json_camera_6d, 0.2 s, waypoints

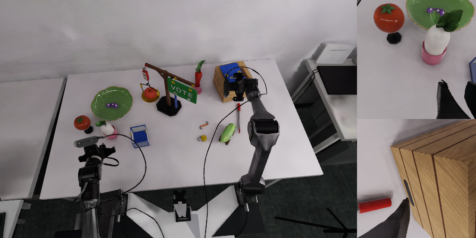R 319 -174 1127, 2 -9 100, -2 -100 -9, 99. L -346 122 893, -21 -30 93, 96 -26 13, 23. Camera 1034, -3 -49 -87
{"right": {"position": [0.319, -0.174, 1.127], "rotation": [-1.000, 0.018, 0.021, -0.020, -0.996, -0.091], "gripper": 0.099}, "left": {"position": [-0.346, 0.122, 0.893], "rotation": [-0.200, -0.919, -0.340, 0.957, -0.258, 0.135], "gripper": 0.023}}

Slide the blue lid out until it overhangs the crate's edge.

{"right": {"position": [0.322, -0.171, 1.128], "rotation": [-1.000, -0.006, 0.021, 0.004, -0.996, -0.085], "gripper": 0.099}, "left": {"position": [-0.346, 0.121, 0.893], "rotation": [-0.194, -0.922, -0.334, 0.960, -0.249, 0.129], "gripper": 0.024}}
